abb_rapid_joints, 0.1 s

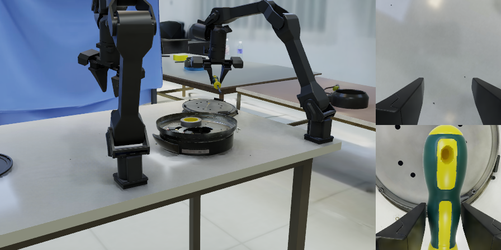R joints 17 118 108 -72 7 42, 416 -207 133, 18 -7 -98, -45 -90 -2, 24. L joints -11 66 64 -72 -1 51, 222 269 177, 28 -4 -96, -85 -48 -22, 40. Camera -805 625 385, 83 -48 -28, -50 -86 0
T_ROB_R: MoveAbsJ [16.6,117.6,108.0,-71.8,6.5,42.5], vmax, fine, tool0;
T_ROB_R: g_MoveTo 24.4;
T_ROB_L: MoveAbsJ [-10.6,65.9,63.9,-71.7,-0.5,50.9], vmax, fine, tool0;
T_ROB_L: g_MoveTo 39.8;

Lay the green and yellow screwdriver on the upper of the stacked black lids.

T_ROB_R: MoveAbsJ [13.7,128.9,120.5,-71.6,6.4,39.5], vmax, fine, tool0;
T_ROB_R: g_MoveTo 7.6;
T_ROB_L: g_MoveTo 39.7;
